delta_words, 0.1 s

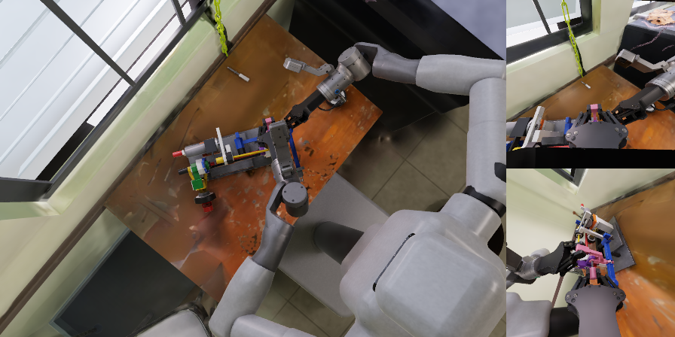R 99 1197 194, -73 25 -63, -13 86 49, 15. L 53 1156 203, -22 50 84, 97 0 25, 16. Camera 1330, 1 100 7, 100 -1 0

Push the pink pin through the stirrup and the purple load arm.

R left 3 near 1 tipaway 0 close 15 L right 0 close 16
